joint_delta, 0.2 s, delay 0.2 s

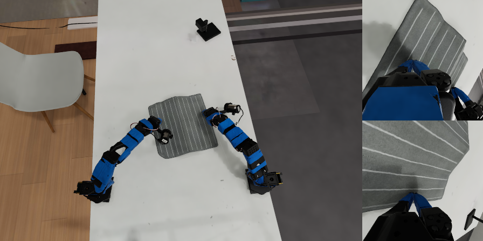R joints 63 51 -32 31 3, 320 -121 24, 56 32 -76, 66 39 65, 0. L joints -58 52 -34 31 3, 289 70 24, 51 -42 -75, 58 -47 66, 0. Camera -1 -4 834, 32 -2 -95, -5 -100 0

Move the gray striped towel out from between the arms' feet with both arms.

R500359533509501515 L501350540500498515
